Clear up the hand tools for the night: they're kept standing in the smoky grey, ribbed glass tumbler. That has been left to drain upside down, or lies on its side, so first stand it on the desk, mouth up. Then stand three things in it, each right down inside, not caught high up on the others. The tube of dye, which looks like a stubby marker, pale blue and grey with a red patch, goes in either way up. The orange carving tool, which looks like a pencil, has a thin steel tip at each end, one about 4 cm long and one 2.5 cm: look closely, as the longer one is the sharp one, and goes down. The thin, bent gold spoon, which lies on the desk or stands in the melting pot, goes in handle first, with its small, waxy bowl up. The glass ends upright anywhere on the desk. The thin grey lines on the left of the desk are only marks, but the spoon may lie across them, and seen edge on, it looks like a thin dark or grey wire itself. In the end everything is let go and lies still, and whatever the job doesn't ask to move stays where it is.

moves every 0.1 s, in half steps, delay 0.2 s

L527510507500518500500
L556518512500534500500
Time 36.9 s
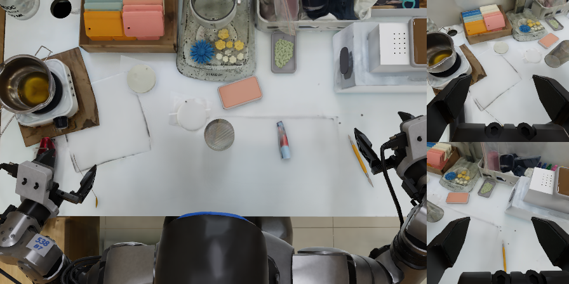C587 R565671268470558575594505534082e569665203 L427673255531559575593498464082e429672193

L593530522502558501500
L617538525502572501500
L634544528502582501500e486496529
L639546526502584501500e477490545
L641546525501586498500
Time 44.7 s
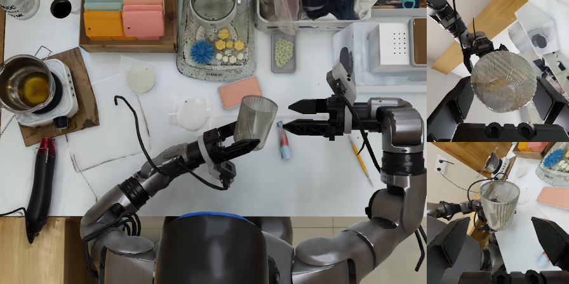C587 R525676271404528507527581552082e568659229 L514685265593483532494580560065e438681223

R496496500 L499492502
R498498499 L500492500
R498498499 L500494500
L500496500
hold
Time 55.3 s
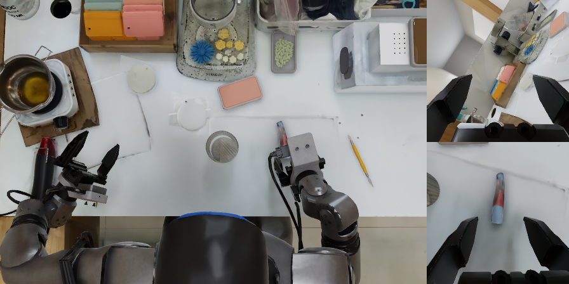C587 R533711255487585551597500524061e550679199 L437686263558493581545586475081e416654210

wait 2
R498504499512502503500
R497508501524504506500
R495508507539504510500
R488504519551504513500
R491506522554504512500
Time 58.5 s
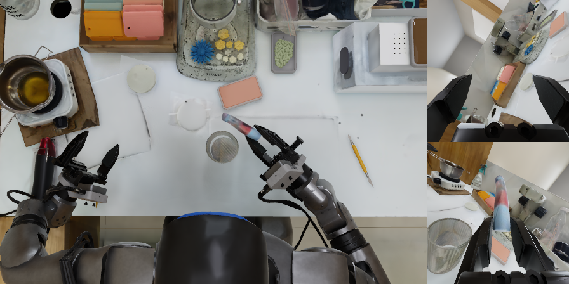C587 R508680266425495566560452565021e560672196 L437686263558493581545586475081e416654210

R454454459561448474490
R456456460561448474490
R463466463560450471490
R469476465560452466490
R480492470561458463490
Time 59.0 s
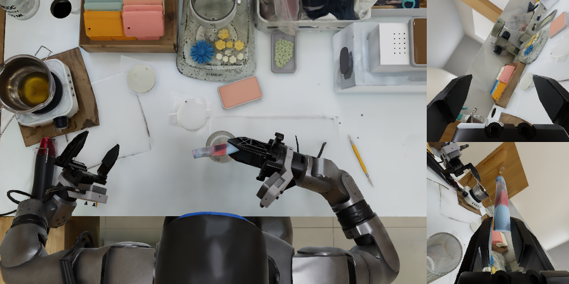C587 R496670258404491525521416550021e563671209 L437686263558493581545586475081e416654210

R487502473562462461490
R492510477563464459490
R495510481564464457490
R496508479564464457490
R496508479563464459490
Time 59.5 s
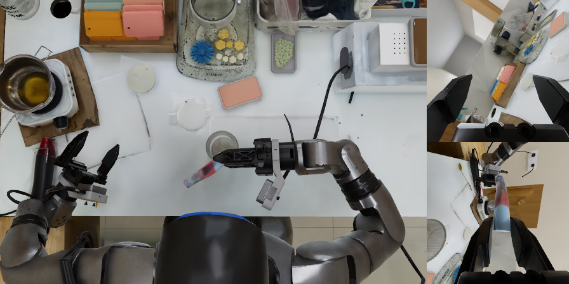C587 R492669251402518494482402507021e565667223 L437686263558493581545586475081e416654210

R501508492565470458490
R505510504566474456490
R512510518569480455490
R516508529568482457490
R520508535569486455490
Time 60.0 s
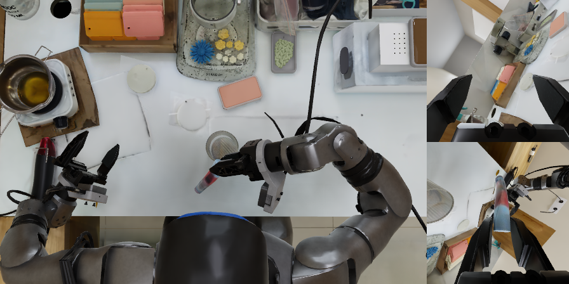C587 R491672249417555488456423454021e564660235 L437686263558493581545586475081e416654210

R521506539571486456490
R519506538568488457490
R517506537565488460490
R514502530550492469490
R510498524537494479490
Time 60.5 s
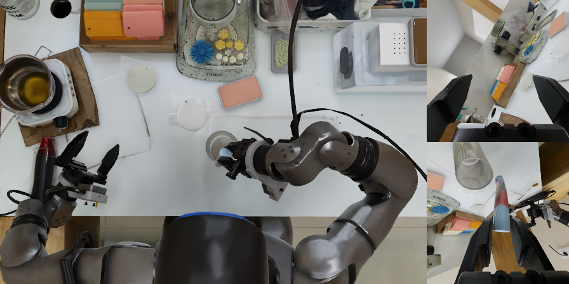C587 R495674255441580514446475419021e562651243 L437686263558493581545586475081e416654210

R504496517520498489490
R499492513510500496490
R498490510
R496488509
R496488509
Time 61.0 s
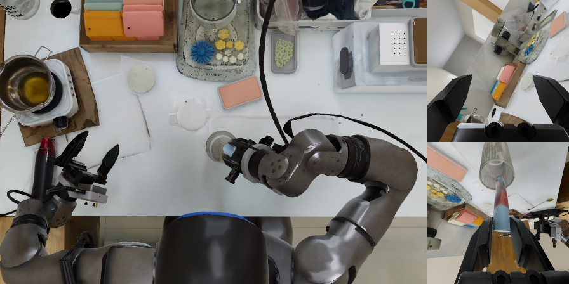C587 R497676258452583527449498414021e560647246 L437686263558493581545586475081e416654210

R496488509
R497490507
R498492506
R499496502
hold
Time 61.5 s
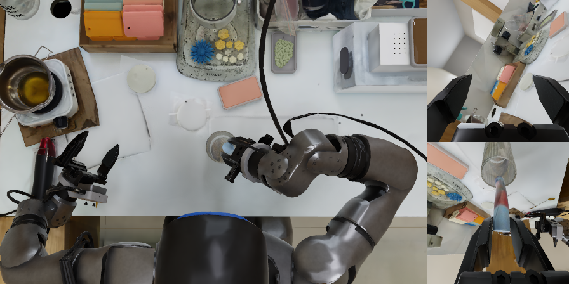C587 R497675258452583528449499414021e560647246 L437686263558493581545586475081e416654210

hold
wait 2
R500520500
R500540500
R500564504
R501576507506500500490
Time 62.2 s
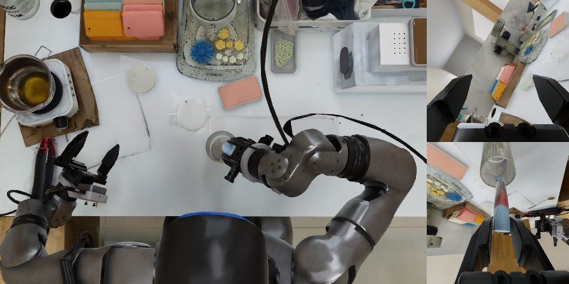C587 R497677258451583528448498415021e560649245 L437686263558493581545586475081e416654210

R501582507506500500490
R504580512509500499490
R505560513508500497490
R509544515509500495490e503516477
R507524509506500496490e509496493
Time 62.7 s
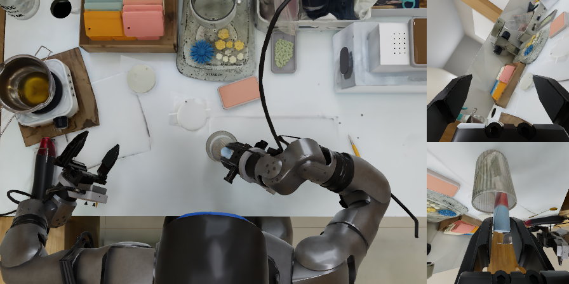C587 R496694257449582527448495415021e558665238 L437686263558493581545586475081e416654210

R502514501
R496504494
R500502496
R500502494
R500502494
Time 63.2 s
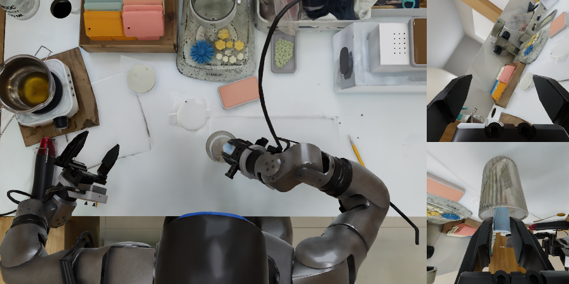C587 R497698259450582530447499415021e558667235 L437686263558493581545586475081e416654210

R500502496
hold
hold
hold
hold
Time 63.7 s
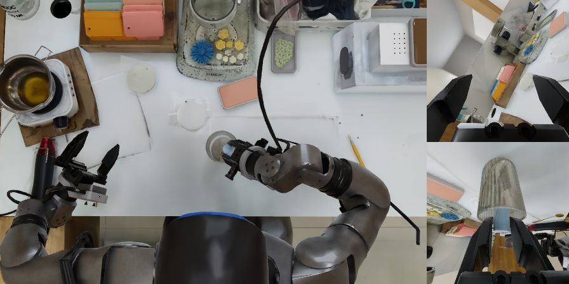C587 R497698259450582529448499415021e558667235 L437686263558493581545586475081e416654210

R500500500500500500514
R500500500500500500512
R500500500500500500509
hold
hold
hold
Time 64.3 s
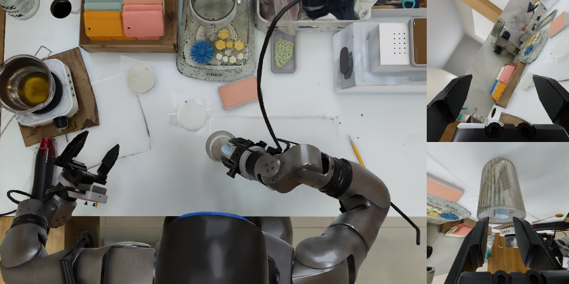C587 R497698259450582529448499415032e558667235 L437686263558493581545586475081e416654210

R501498498
R501496498
R506480496
R510464491e522462516
R521440487e533440520
R526426480496500500500
R547446476484506496511
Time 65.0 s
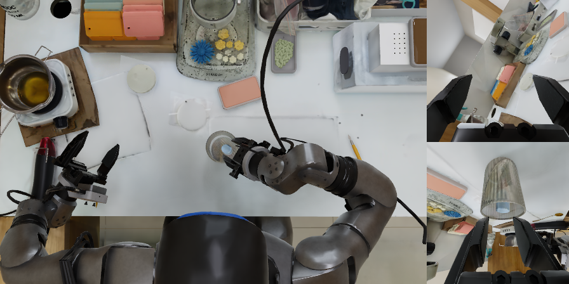C587 R499694259452582531448501415032e561663236 L437686263558493581545586475081e416654210

R567468485479512489511
R596510495469522481523
R614536502461526473518
R631556509457532467510
R639560515459534463500
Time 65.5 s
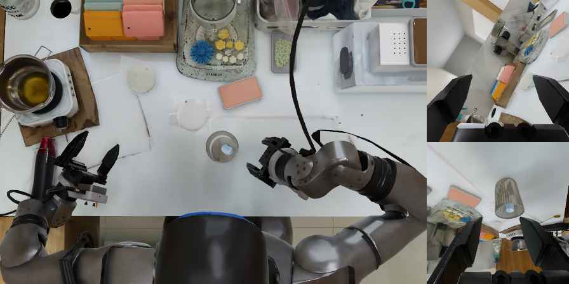C587 R514688256463590523441496420054e570649234 L437686263558493581545586475081e416654210

R643564515460536461500
R648564514458536461500
R649566513458536461500
R653566512460536457500
R642564508461532460500
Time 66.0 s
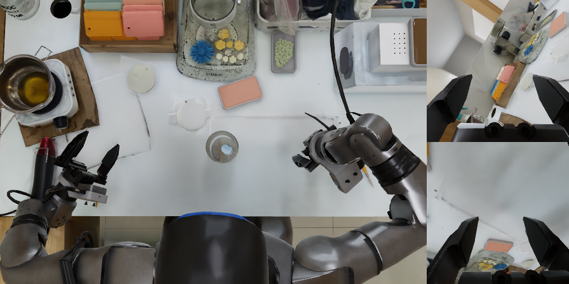C587 R542701258489599497422490439059e571647232 L437686263558493581545586475081e416654210

R632558506463528463500
R611548494469524470500
R598540485475520472500
R566520488486514481500
R539504499496508488500
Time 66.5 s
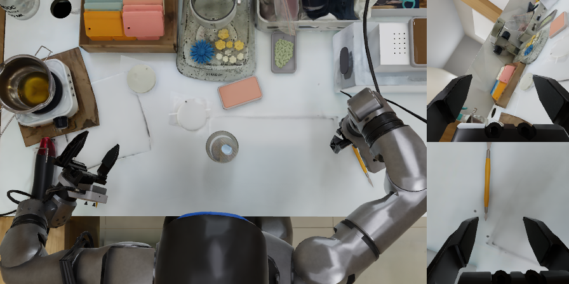C587 R566714260509595471410495456059e564641243 L437686263558493581545586475081e416654210

R521496502500504494500
R510496506
R510496506
R510496506
R508496506
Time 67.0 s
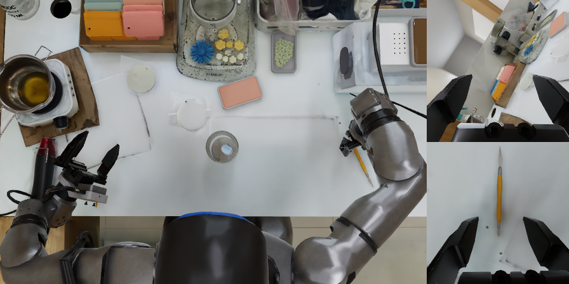C587 R572716258512593466408498460059e562643246 L437686263558493581545586475081e416654210

R505498504
R504498502
hold
hold
R496516500502500501491
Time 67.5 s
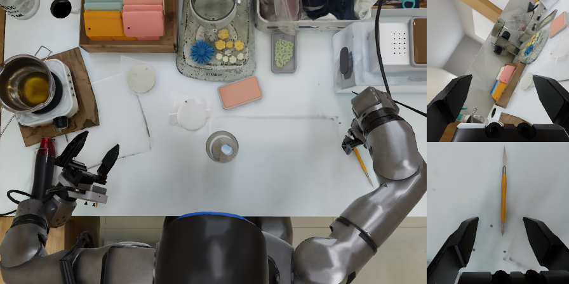C587 R573715259514593467408500460059e561643246 L437686263558493581545586475081e416654210

R494532500502502501491
R491538501502502501489
R492532503502502501494
R497518503502502501460
R499508502502502501460e492500508
R498506499501500503468e493496506
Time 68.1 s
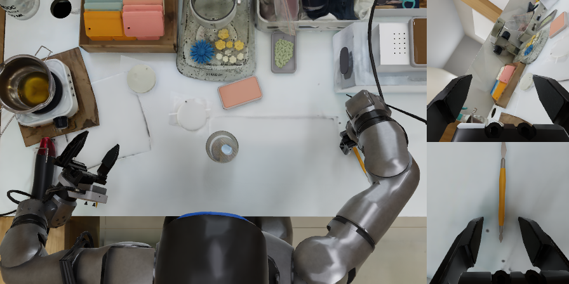C587 R572721259514593467408500460039e560647247 L437686263558493581545586475081e416654210

R497506497499500502488
R498506495497502501494
R499506493497500501494
R498506495499500502494
R489474495500496506494
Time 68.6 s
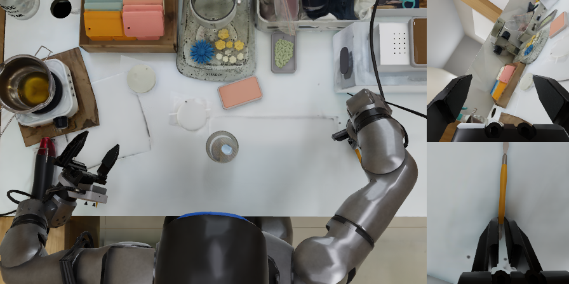C587 R572721260514594468408500461007e559645247 L437686263558493581545586475081e416654210

R483440495502494510494
R457406495505486524494
R431396493507480535494
R403394494512470548494
R391396496514464556494e518420451
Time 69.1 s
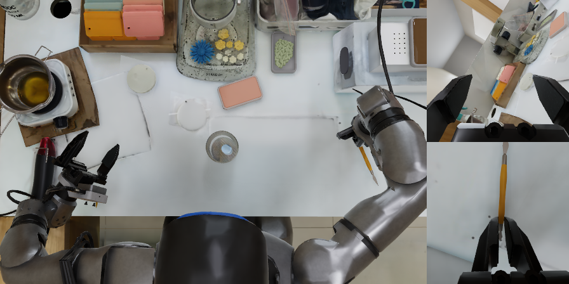C587 R571711261511595472409498458007e563637245 L437686263558493581545586475081e416654210

R386400498518458562494e513436453
R383408494517458563494
R384422488514458565494
R379422499520456565494
R374424506526454567494
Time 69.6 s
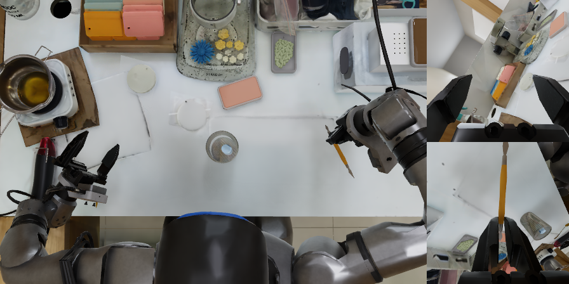C587 R549687262476596485428472436007e568620234 L437686263558493581545586475081e416654210

R373428507527456570494
R370436506526456572494
R371444507526456572494
R370454506528456573494
R372460509527458574494
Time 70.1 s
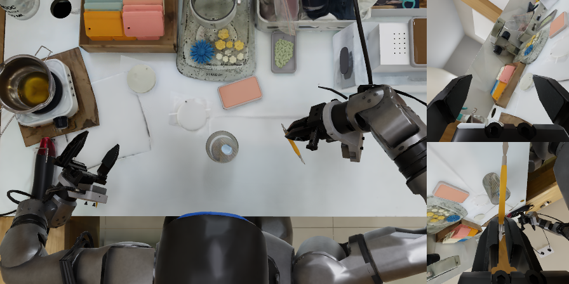C587 R525673263438577486468459414007e569620231 L437686263558493581545586475081e416654210

R382470513528462573494
R390476514528464568494
R418478515525476554494
R439478516520482541494
R467480512513492525494
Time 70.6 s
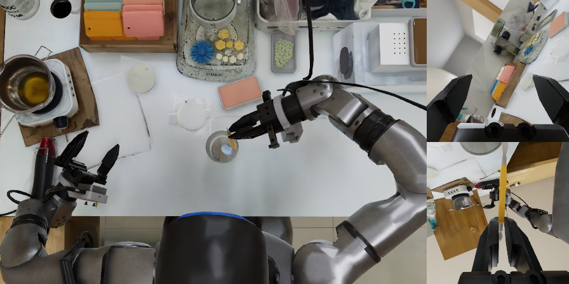C587 R498669263414542470517469406007e563630244 L437686263558493581545586475081e416654210

R482482507507496514494
R494484504503500508494
R495486502502500505494
R493486501502500505494
R493486501502500505494
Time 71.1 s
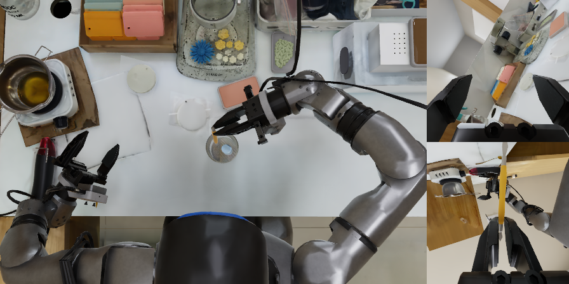C587 R491668264411531467528480406007e559635249 L437686263558493581545586475081e416654210

R495488502
R497492503
R497494501
R498496499
hold
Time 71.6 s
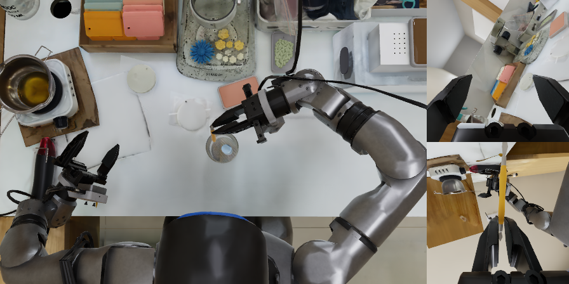C587 R491667265410530467528481406007e559635249 L437686263558493581545586475081e416654210

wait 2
R500516500
R500534500
R500560500
R503576503
R503586503
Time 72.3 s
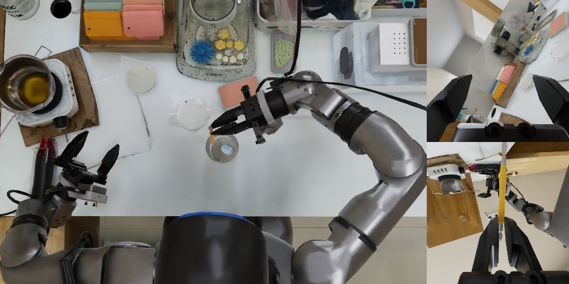C587 R490670264410528467529481406007e558638249 L437686263558493581545586475081e416654210

R506588502
R506584502
R506578502e466544508
R506560502503500499494e468530508
R508546501
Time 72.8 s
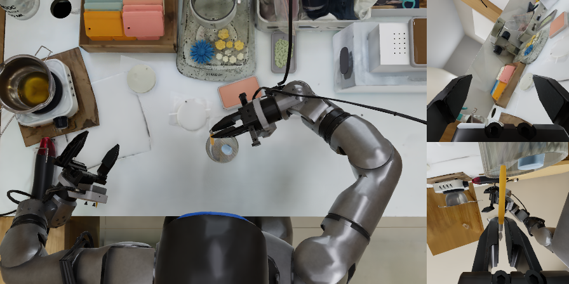C587 R489687264410528467529481406007e554649250 L437686263558493581545586475081e416654210

R510528502
R507516499
R506508496
R502508494
R502508494
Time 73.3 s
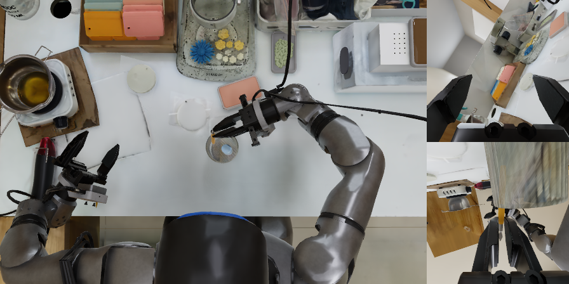C587 R490693265409527468528483406007e549653251 L437686263558493581545586475081e416654210

R504508495
R502506494
R502504496
hold
hold
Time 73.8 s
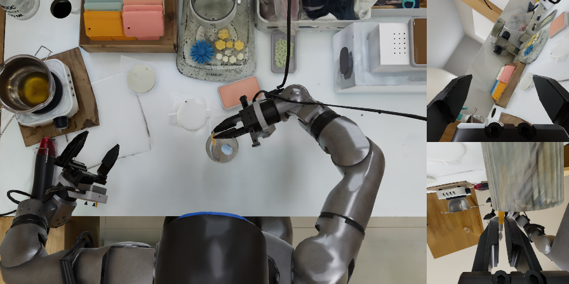C587 R490694265410528467529482406007e549653251 L437686263558493581545586475081e416654210

hold
R500500500500500500522 L495510491490508513493
R500500500500500500522 L490522483482516527493
R500500500500500500516 L483538467470528546483
R502500501 L479548457462534555487
R511488505 L474552452458538563491
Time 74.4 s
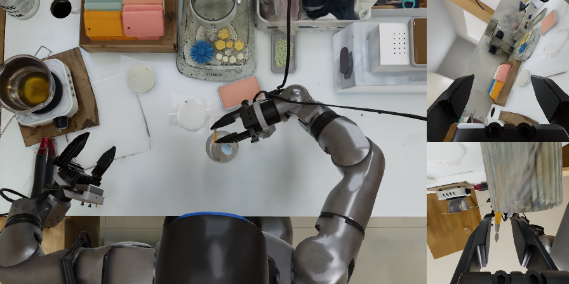C587 R490694265410528467528482406026e550653251 L436688262563504577534588468072e416651211

R520478509e508474506 L473554450456538564500
R538460512e521460502 L472554449456538564500
R554450512 L472552449456540564500
R575456492 L472552449458540565500
R584462475 L469552450458540565500
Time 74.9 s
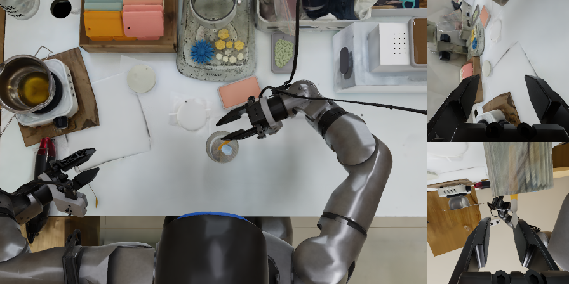C587 R495689267410529468528483406027e552649251 L430698252567556548479577439061e416640215

R591474454 L468550452458538565500
R592486441 L469546455460538564500
R573496444 L468542458461538562500
R555498456 L469540461464536561500
R528500475 L475530472472528547500
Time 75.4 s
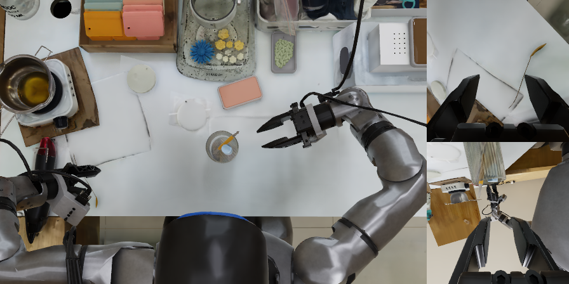C587 R515683260409528469526482405027e564642244 L424710241538592505431532436061e417634217

R514502488 L483522480479520535500
R504502495 L490510492490510518500
R503502497 L496504500497504507500
R503502497
R503502497
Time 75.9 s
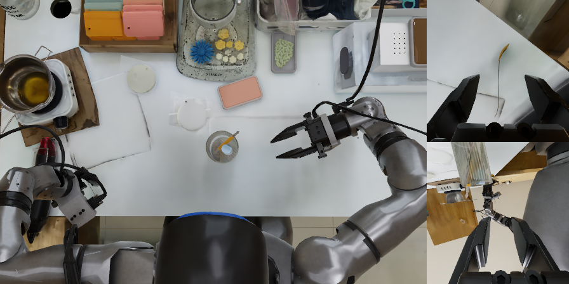C587 R520683256410528468528483406027e567641240 L419715235510598484416500446061e416637217

hold
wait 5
L500508500502500501491
L503518499502502501491
L500528500501502503476
L498532499499502502480
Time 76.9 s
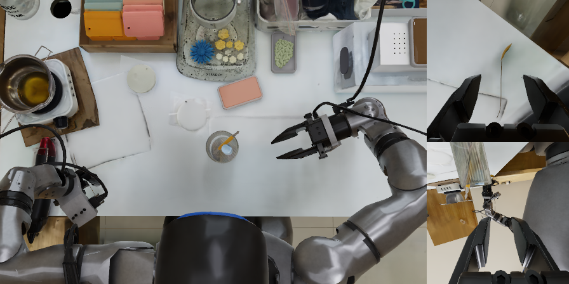C587 R520683256410528468528482406027e567641240 L420716236511598485416501446054e416638217

L494526500501500503488
L491520496
L491510496
L493508495
L494508493
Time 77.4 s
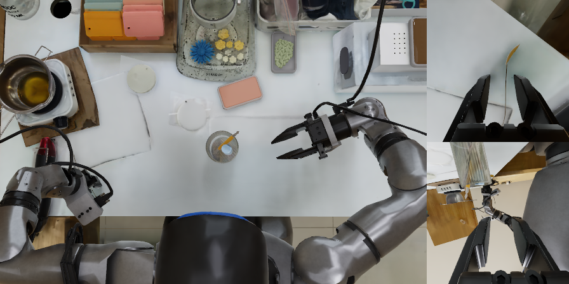C587 R520683256410528468528482406027e567641240 L421720236511598486415502447031e416643217

L493508495
L494508493
L494508493
L494508493
L494508493
L493508495498500504470
L493508495498500504470
L500500500
L500500500500500500516
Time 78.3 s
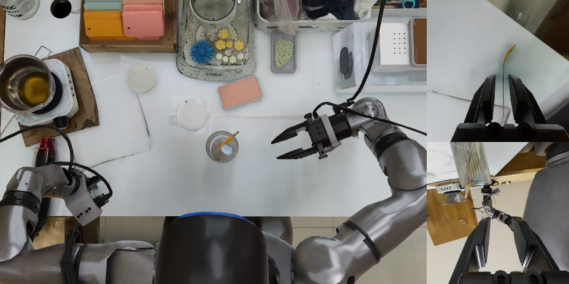C587 R520683256410528468528482406027e567641240 L420720236509598485415500448009e416643217

L500500500500500500516
L501500498500500500510
hold
hold
L498498499500500500484
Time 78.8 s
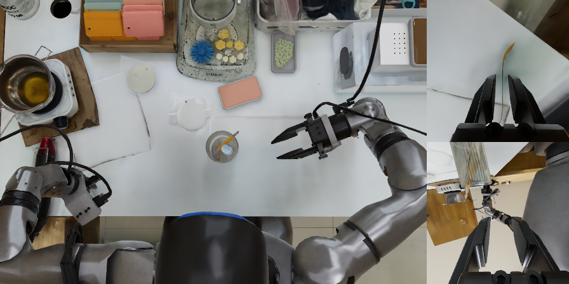C587 R520683256410528468528482406027e567641240 L420720236509598485415500448016e416642217

L498498499500500500484
hold
hold
hold
hold
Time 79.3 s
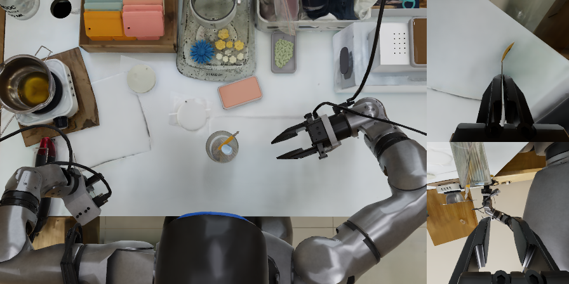C587 R520683256410528468528482406027e567641240 L420720236509599485415500448002e416641217

L508474501497498497500
L516448503494496493500
L544424508489490480500
L570416510485484470500
L595414516478478458500
L608416522474474452500
L622416525471470445500
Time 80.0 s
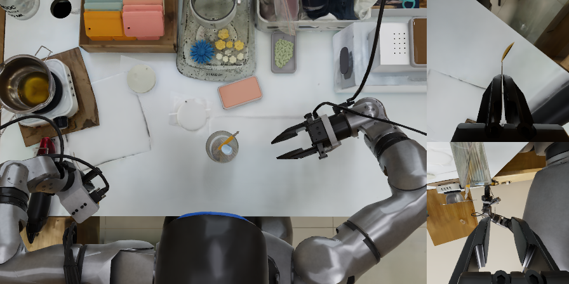C587 R520683256410528468528482406027e567641240 L426707237519596478419503442002e417635218

L624414526469468444500
L631416525464464441500
L635418524463464439500
L637422525461464438500
L636426527461464438500
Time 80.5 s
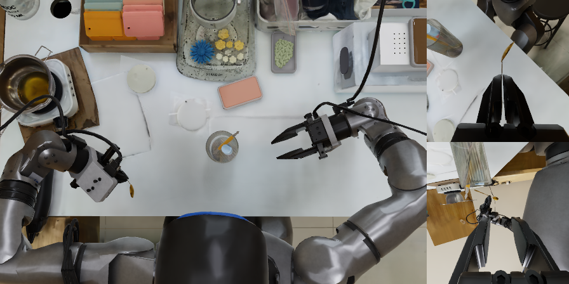C587 R520683256410528468528482406027e567641240 L449690243554578469436515425002e416637219

L635430529460464440500
L634436528460464440500
L626444525463468443500e515578517
L618452524466470447500e523588518
L588462522476476459500
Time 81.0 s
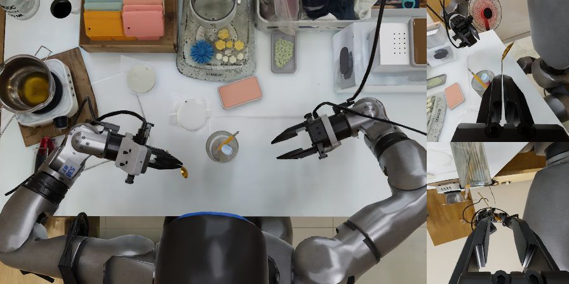C587 R520683256410528468528482406027e567641240 L481674250592530475470512405002e417648222

L565470516484484471500
L536480508492492484500
L520486500497500492500
L508490497
L506488496
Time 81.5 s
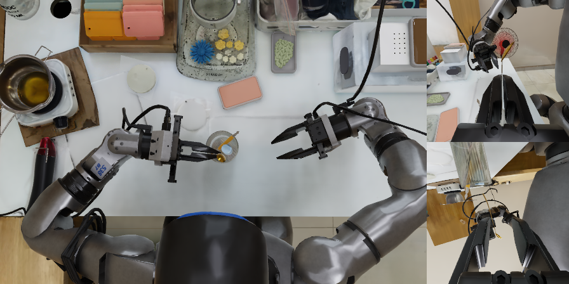C587 R520683256410528468528482406027e567641240 L496669254599505487487501401002e421661225

L506488496
L506488496
L504492495
L503494497
L502496501
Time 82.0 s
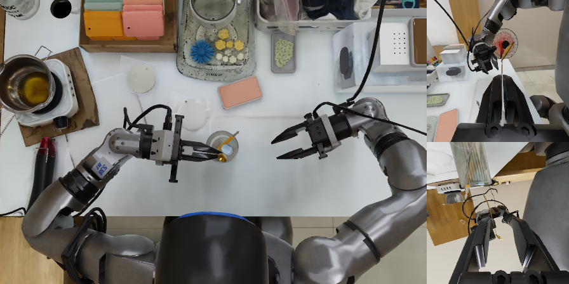C587 R520683256410528468528482406027e567641240 L497669254599504487487501401002e421661225

hold
hold
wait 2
L500522500
L500542500
L500574500
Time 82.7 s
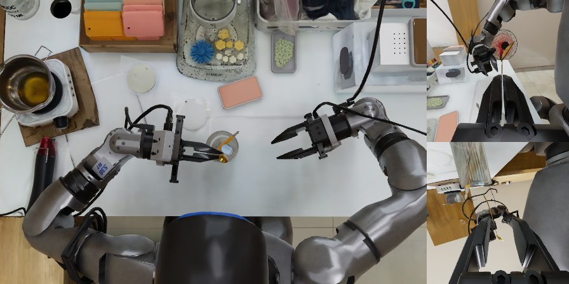C587 R520683256410528468528482406027e567641240 L497668254599503486486502401002e422662225

L498592499501498503500
L498600499
L496600498
L497580497
L496562494e526532489
